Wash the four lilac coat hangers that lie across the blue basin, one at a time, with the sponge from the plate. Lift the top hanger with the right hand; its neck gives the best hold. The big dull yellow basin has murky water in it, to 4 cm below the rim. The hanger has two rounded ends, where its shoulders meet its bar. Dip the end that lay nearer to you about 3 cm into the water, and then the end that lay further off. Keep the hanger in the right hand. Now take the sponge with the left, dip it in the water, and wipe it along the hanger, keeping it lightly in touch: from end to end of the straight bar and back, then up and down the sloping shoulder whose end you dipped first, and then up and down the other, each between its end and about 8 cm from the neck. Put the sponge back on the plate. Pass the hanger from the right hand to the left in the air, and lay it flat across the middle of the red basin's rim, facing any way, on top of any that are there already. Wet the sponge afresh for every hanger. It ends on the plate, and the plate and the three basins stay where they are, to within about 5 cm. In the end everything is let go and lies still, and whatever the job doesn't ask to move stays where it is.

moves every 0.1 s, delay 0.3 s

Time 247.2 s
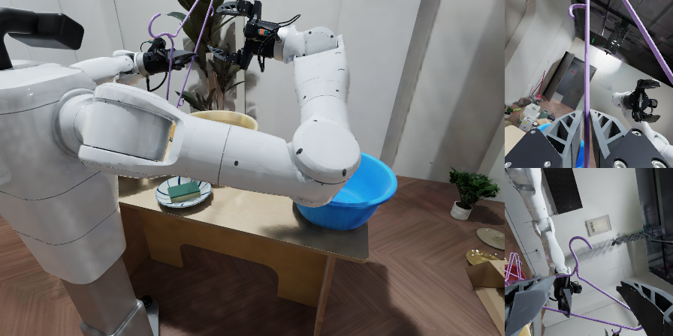C531 R477515440408486535524407527079e524555345 L452539490597482484477449417006e329556449

R511500496 L474524508496492509495
R511501497 L474523507496492509495
R510502497 L472523507495492509495
R510501497 L473522507495492509495
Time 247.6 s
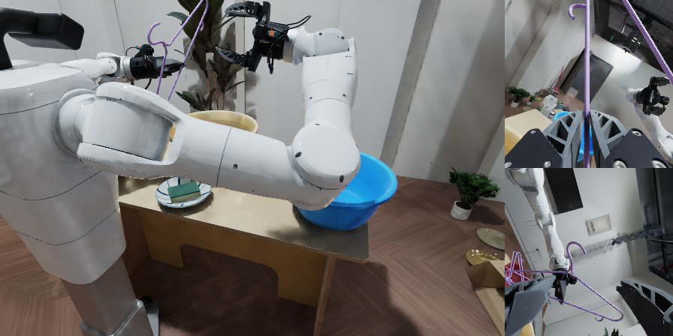C531 R482516438408486536524407527079e524556344 L441548495600494496493443418006e318555443

R509501497 L473521506496492509495
R509500497 L472521505496491509495
R508500497e499507501 L471521505495491510495
R507501498e498507501 L471521504495492510495
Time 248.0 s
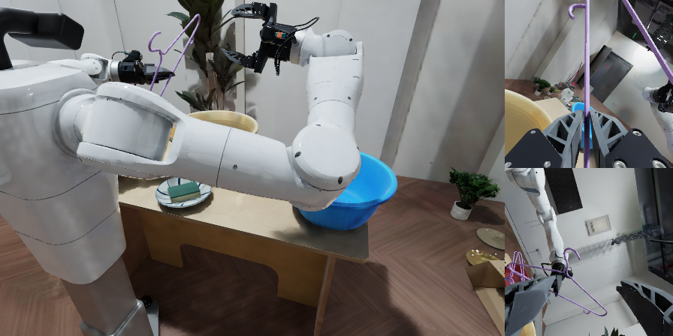C531 R485517437408486536524407527079e524557344 L431555498600505507508438422006e310552437

R504501499 L470520504496491510495
L470520504496491510495
L470519503495491510495
L470519503495490510495
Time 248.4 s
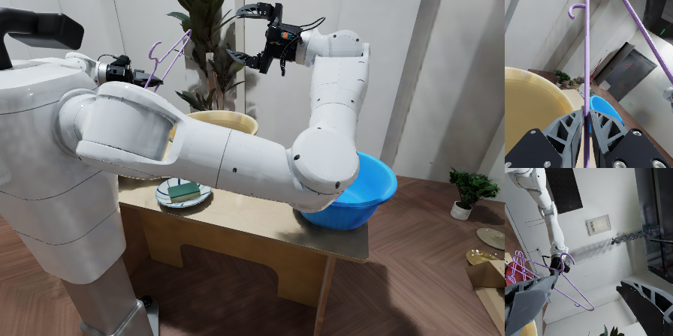C531 R488517436408486536524407527079e523558344 L418564501596521521529436429006e303548428

L469517502495490510495
L469517501495491510495
L469516502496490511495
Re499506502 L469515502495489511495
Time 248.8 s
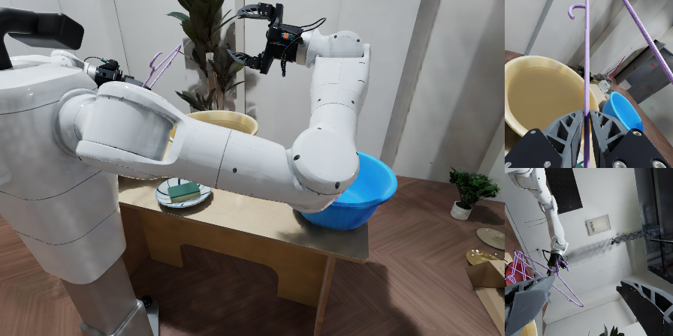C531 R488517436408486536524407527079e523558344 L407570503589534531546437438006e298545421

Re499506502 L469513501495490511495
L468513501496490512495
L469513501496489512495
L469514501495489511495
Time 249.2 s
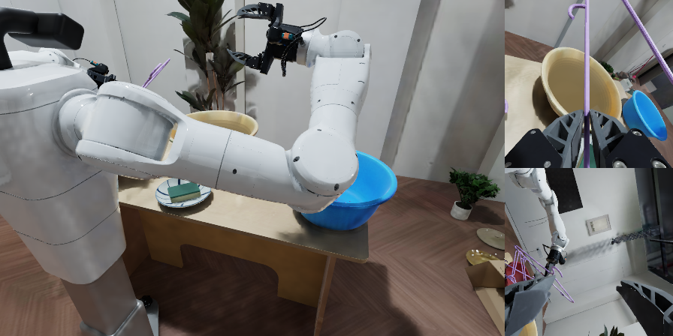C531 R488517436408486536525407527079e523559344 L392578504575552541566442453006e295542414

L470515502495490511495
L469515504495490511495
L471516505495490511495e500494499
L470518506495489511495e501494501
